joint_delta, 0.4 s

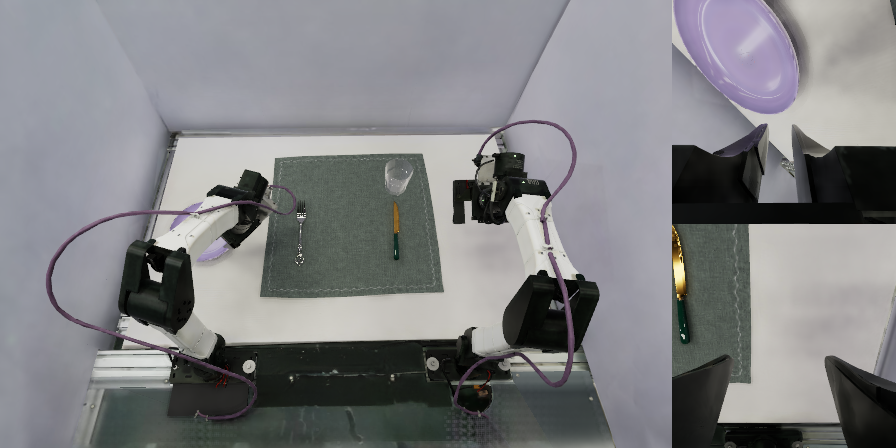R joints -8 83 71 -49 -4 -10, 329 -344 160, 49 1 -87, 2 -100 0, 91. L joints -18 93 66 -53 -25 25, 301 302 101, 28 37 -89, -57 -68 -46, 26. Camera -161 15 957, 51 -1 -86, -1 -100 0

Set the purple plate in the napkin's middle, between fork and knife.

L509530438596502508501
